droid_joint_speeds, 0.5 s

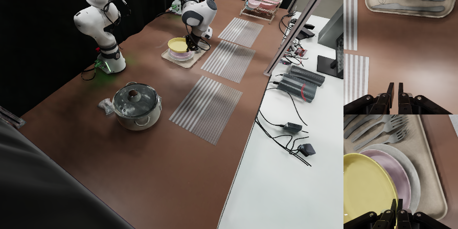R joints -7 29 41 -115 -2 124 -34, 420 -187 106, -36 11 -93, 85 -38 -38, 4. L joints -21 -18 -20 -159 4 151 42, 340 280 171, 21 1 -98, -98 -7 -21, 11. Camera 825 -1094 762, -28 47 -84, 86 52 0

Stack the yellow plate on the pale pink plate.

[0.01, 0.01, -0.01, 0.01, -0.01, -0.01, 0.00, 1.00, 0.01, 0.00, -0.01, 0.00, -0.01, -0.01, 0.02, 0.88]
